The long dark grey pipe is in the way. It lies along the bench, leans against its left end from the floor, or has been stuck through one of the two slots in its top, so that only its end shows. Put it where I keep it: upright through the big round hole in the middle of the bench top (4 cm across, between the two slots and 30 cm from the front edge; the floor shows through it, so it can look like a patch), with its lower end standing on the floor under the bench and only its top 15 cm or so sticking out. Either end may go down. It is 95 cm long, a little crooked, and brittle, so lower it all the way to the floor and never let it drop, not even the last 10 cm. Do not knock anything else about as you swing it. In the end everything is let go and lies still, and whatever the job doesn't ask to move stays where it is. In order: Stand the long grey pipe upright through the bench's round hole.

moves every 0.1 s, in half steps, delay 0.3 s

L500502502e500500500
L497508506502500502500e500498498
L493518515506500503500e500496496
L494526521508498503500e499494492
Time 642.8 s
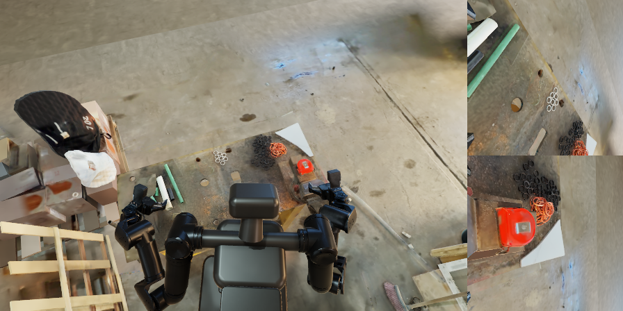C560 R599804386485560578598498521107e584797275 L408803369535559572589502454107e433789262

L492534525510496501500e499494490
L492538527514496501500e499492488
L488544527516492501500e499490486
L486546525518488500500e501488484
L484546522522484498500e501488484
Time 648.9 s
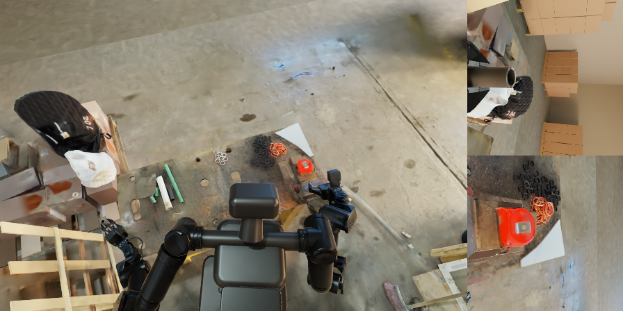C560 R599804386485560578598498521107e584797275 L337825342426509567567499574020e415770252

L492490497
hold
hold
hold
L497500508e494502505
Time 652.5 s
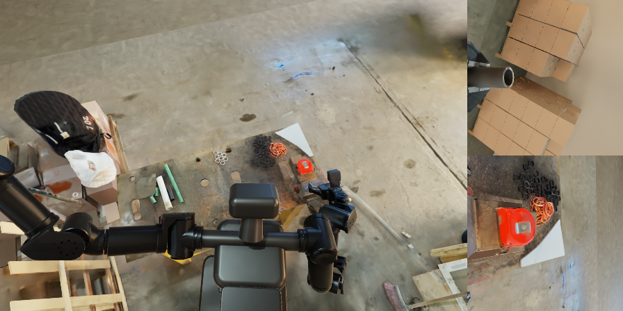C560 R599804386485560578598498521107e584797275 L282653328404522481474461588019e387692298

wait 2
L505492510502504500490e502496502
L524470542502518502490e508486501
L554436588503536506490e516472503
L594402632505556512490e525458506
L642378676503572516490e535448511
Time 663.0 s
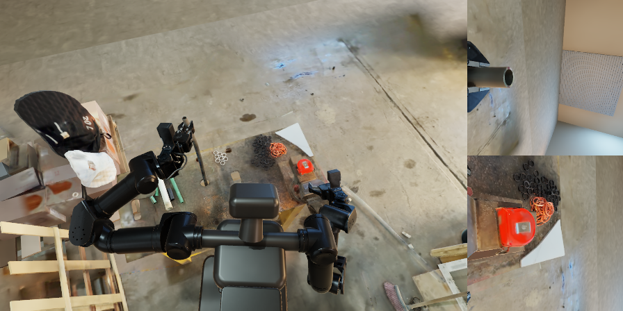C560 R599804386485560578598498521107e584797275 L453720410522520596597485481019e379735308

L504534498
L504534498
L504536498
L504532498
L504530498
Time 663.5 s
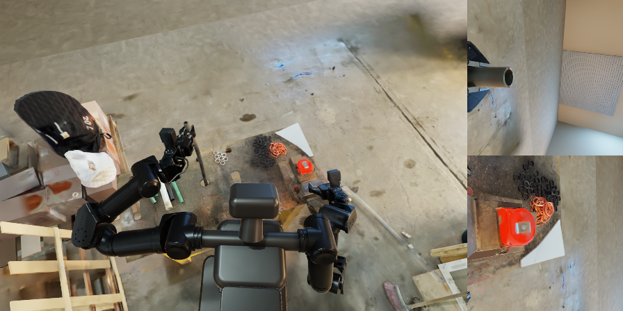C560 R599804386485560578598498521107e584797275 L453727410522520596597485481019e379740306

L504532498
L504536498
L504536498
L504534498
L504534496
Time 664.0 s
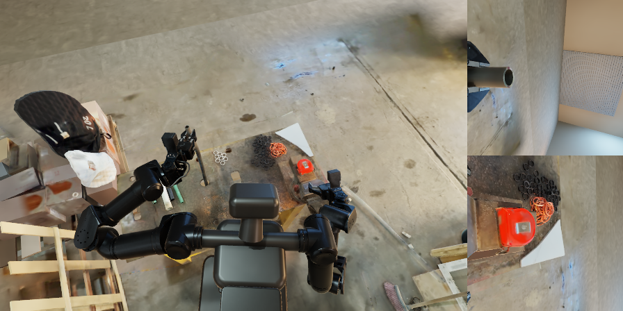C560 R599804386485560578598498521107e584797275 L454734409522520596597485481019e380744303

L504536496
L504532498
L504532498
L504532496e507522487
L504534496e509524487
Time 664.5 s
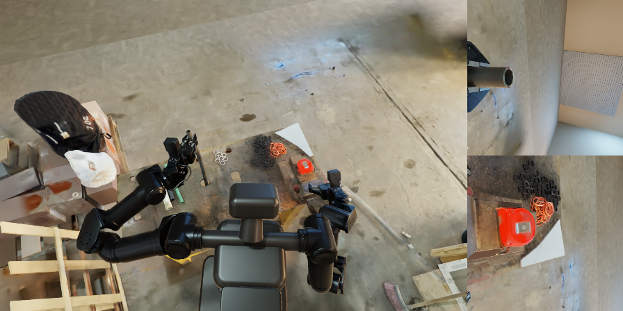C560 R599804386485560578598498521107e584797275 L454741409522520596597485481019e381748300

L504534498
L506534497
L504536498
L504536496
L502530498
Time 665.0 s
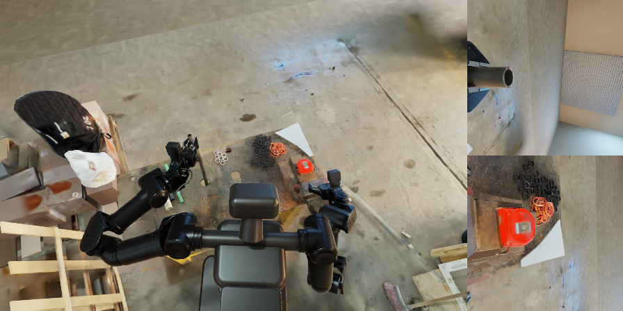C560 R599804386485560578598498521107e584797275 L454748409522520596597485481019e382752298

L502532498
L502534498
L502536498
L502538498
L502538496
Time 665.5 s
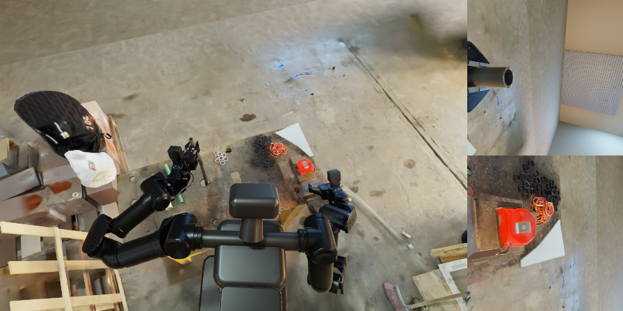C560 R599804386485560578598498521107e584797275 L454755409522519596597485481019e384755295

L502538496
L504538498
L504532498
L504532496
L504534496
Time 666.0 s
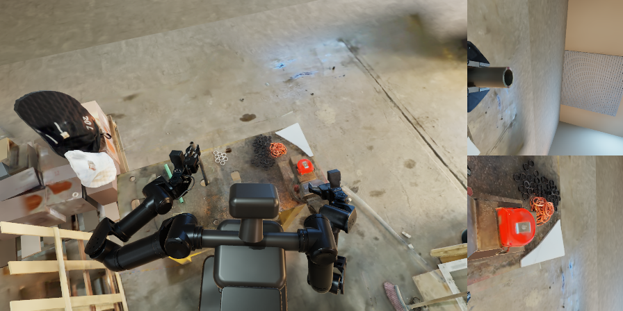C560 R599804386485560578598498521107e584797275 L454762409521519596597485481019e385758293

L504538496
L504538498
L504538498
L504538496
L504536496
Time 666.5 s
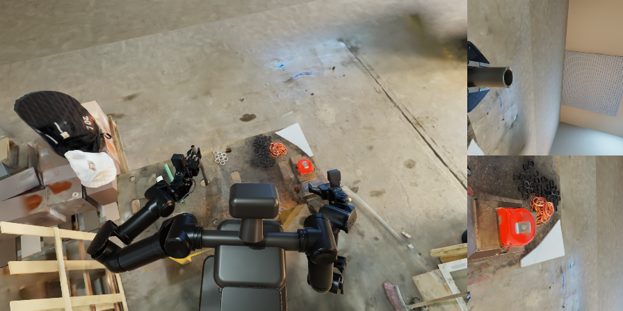C560 R599804386485560578598498521107e584797275 L454770409521519596597485481019e386760291

L504532496e500500498
L506532495e500500500
L506536495
L506538495
L506538495
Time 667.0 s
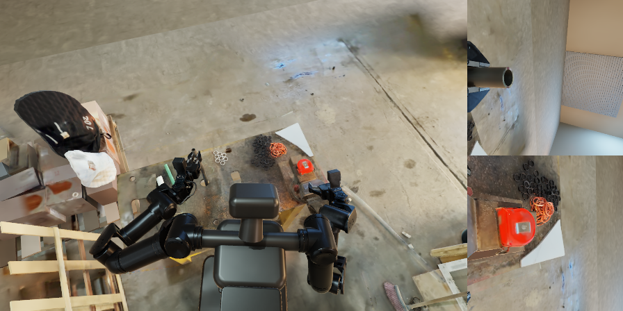C560 R599804386485560578598498521107e584797275 L454776409521519596597485481019e387762290

L506536495
L506536495
L506536495
L506532495
L506532495
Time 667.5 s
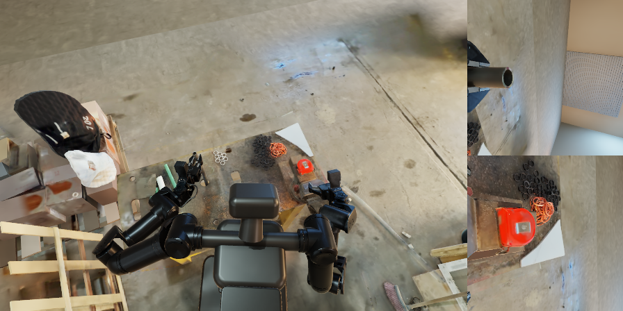C560 R599804386485560578598498521107e584797275 L454784409521520596597485481020e389764289

L506534495
L506536497
L506536497
L506534495
L506536495
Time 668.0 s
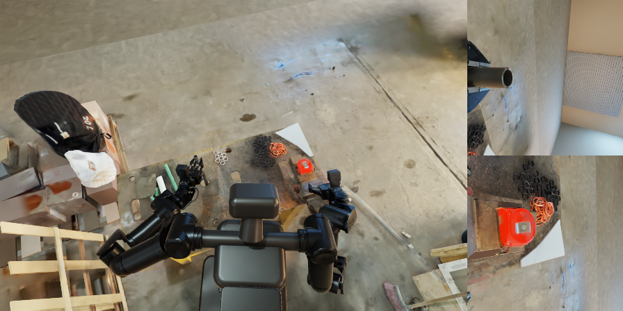C560 R599804386485560578598498521107e584797275 L454791408521520596597485481020e391767288

L506536495
L506532495
L506532495
L506534495
L506536495
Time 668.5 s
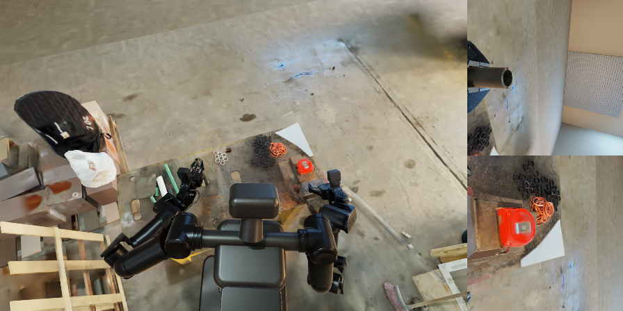C560 R599804386485560578598498521107e584797275 L454799408521520596597485481020e394771287

L506536495
L506536495
L506536495
L506536497
L506532495
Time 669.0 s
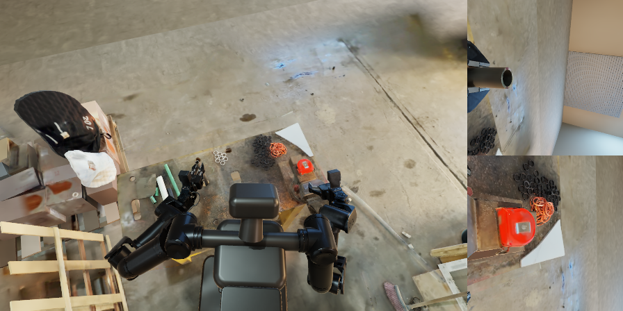C560 R599804386485560578598498521107e584797275 L454805408521520596597485481020e396774286

L506532495
L506534495
L506538497
L506538497
L506536495
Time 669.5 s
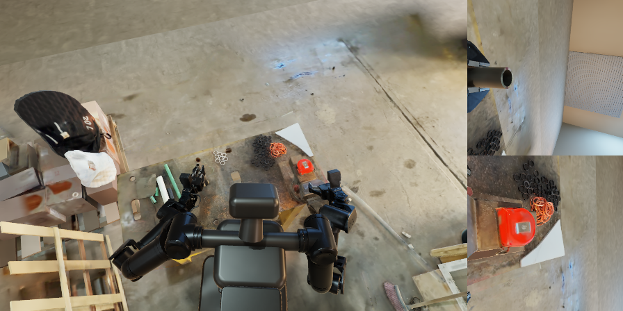C560 R599804386485560578598498521107e584797275 L454813409521520596597485481020e399778286

L506536495
L506536495
L506532495
L506530495
L506528495
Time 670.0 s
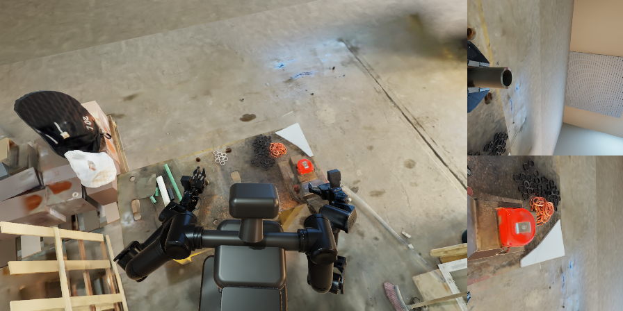C560 R599804386485560578598498521107e584797275 L454820409521520596597485481020e402781286

L506528495
L506526495
L506524497
L506520497
L506518495
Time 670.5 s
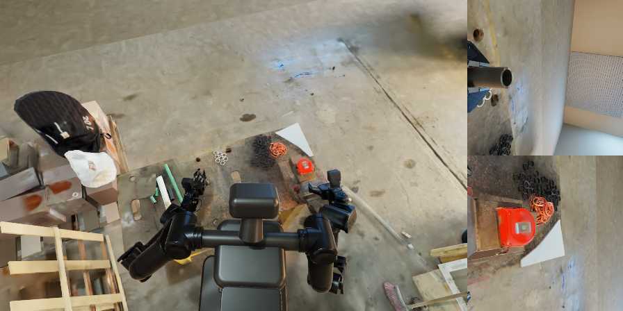C560 R599804386485560578598498521107e584797275 L454825409521520596597485481020e405783286

L506516495
L506516495
L506516495
L506514495
L506514497
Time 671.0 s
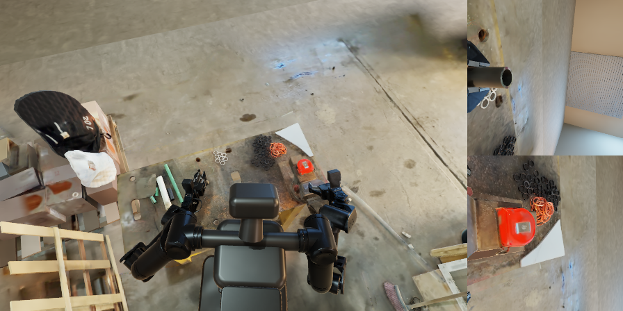C560 R599804386485560578598498521107e584797275 L454828409521520596597485481020e407784286

L506514497
L504512496
L504510496
L504512496
L506514497
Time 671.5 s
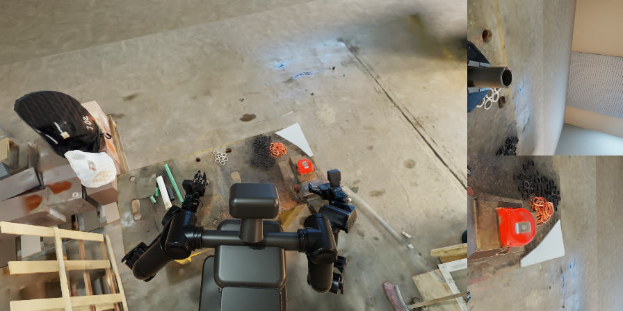C560 R599804386485560578598498521107e584797275 L454830409521520596597485481020e408785286

L506514497
L504512496
L504510496
L504512496
L504510498
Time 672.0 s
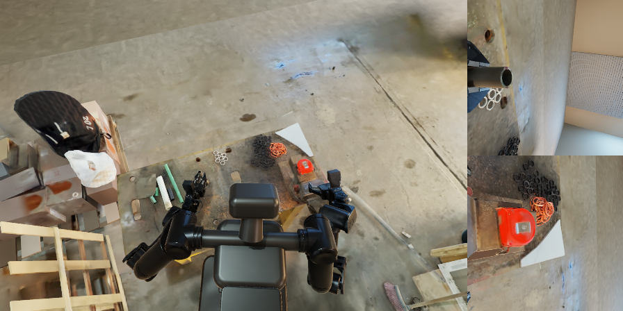C560 R599804386485560578598498521107e584797275 L454832409522520596597485481020e409786287

L504508498
L506504495
L504504496
L504504496
L504504496
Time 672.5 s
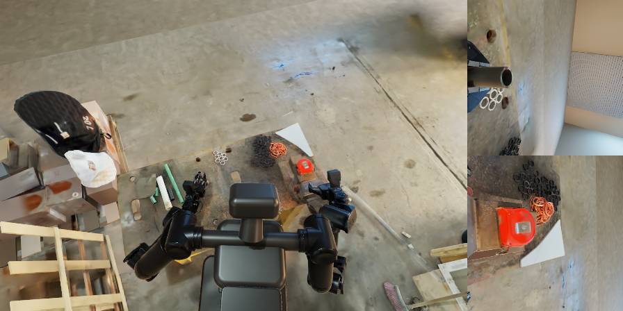C560 R599804386485560578598498521107e584797275 L454833409522520596597485481020e409787287

L504504496
L504504498
L504504498
L504502498
L504502498
L504502498
L504502498
L504502498500502500540
L504502498500502500540
L498502500500498500540
L492498505502498502540
L494498505502498502540
L494498503500498500538
L496496502500500500523
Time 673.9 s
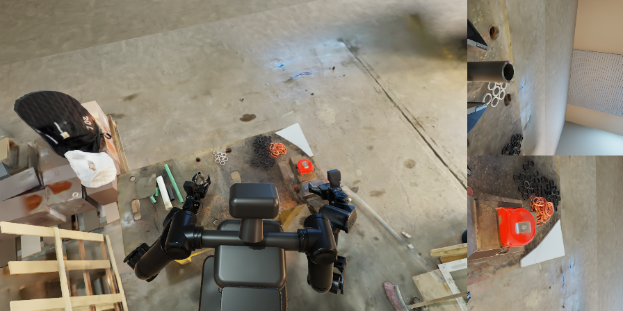C560 R599804386485560578598498521107e584797275 L455834408523520595597484480068e409787286

L498498502500500500510
hold
hold
hold
hold
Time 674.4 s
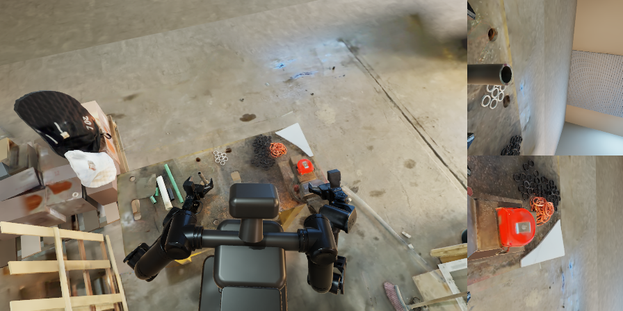C560 R599804386485560578598498521107e584797275 L454834409522520595597485481107e409786285

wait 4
L495498488e495494490
L482490457e483478467
L473478422500498502500e467454443
L471468398e458436429
L481462395e458426433
L490462411498504500500e463432449
L497474440e475452468
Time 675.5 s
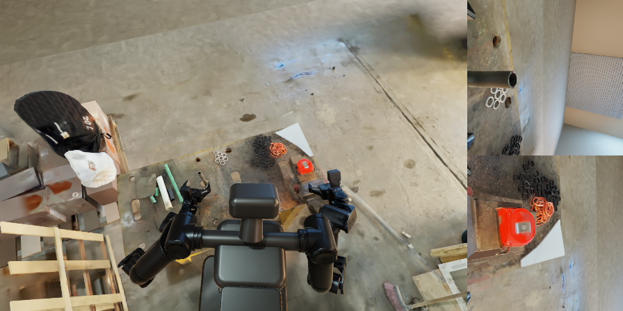C560 R599804386485560578598498521107e584797275 L450829397521520596597485482107e405780279

L500488474e489478487
L501496492
L502496500
hold
hold
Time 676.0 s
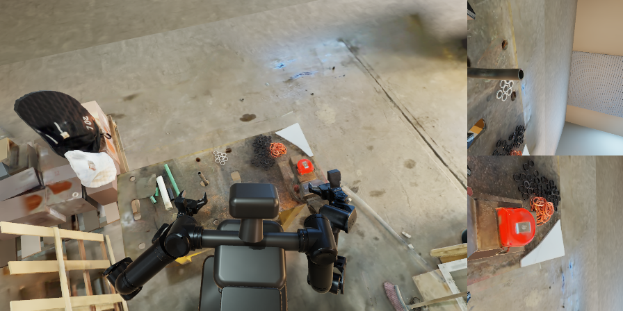C560 R599804386485560578598498521107e584797275 L449824384522521595597485481107e399769270

hold
hold
hold
hold
hold
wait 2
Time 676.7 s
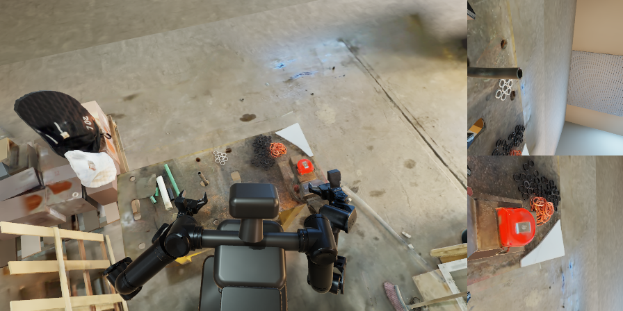C560 R599804386485560578598498521107e584797275 L449824384522520595597485481107e399769270

hold
hold
hold
hold
hold
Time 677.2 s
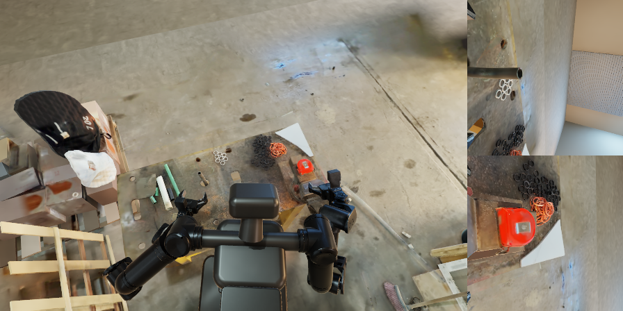C560 R599804386485560578598498521107e584797275 L449824384522520595597485480107e399769270

done
